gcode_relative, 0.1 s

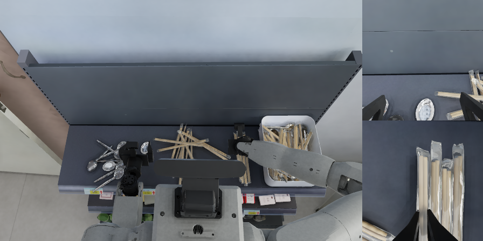R 499 -199 23, 37 1 -93, 2 -100 0, 9. L 455 232 151, 95 -2 -32, -2 -100 2, 89. Camera -48 19 1330, 46 3 -89, 2 -100 -2

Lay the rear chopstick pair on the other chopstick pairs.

T1 G91 G1 X0.0 Y0.4 Z-0.6 A0.0 B0.0 C0.0 S0.0
